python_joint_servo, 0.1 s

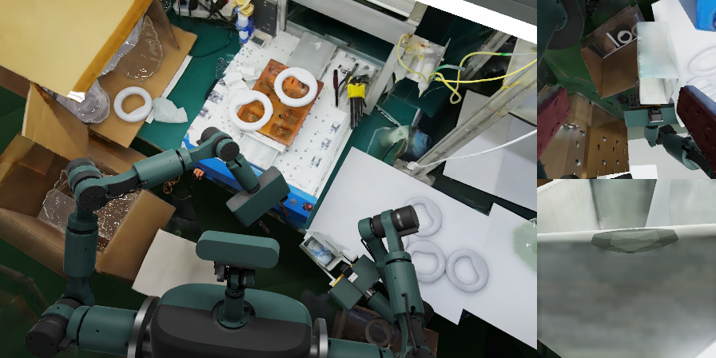R joints 28 97 50 128 -59 -138 -19, 244 -235 123, 59 76 -27, 79 -62 0, 62. L joints -83 98 39 -67 0 -69 94, 313 -63 254, -36 -44 -82, 73 -69 5, 62. Camera 132 -67 1275, 28 4 -96, 13 -99 0
right.servo_j([0.491, 1.685, 0.878, 2.241, -1.036, -2.413, -0.332])
right.gripper.move(0.062)
left.servo_j([-1.444, 1.716, 0.677, -1.162, -0.006, -1.202, 1.635])
left.gripper.move(0.062)

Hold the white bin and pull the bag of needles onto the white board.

right.servo_j([0.495, 1.677, 0.886, 2.241, -1.038, -2.413, -0.332])
right.gripper.move(0.048)
left.servo_j([-1.286, 1.804, 0.680, -1.003, -0.103, -1.191, 1.640])
left.gripper.move(0.060)
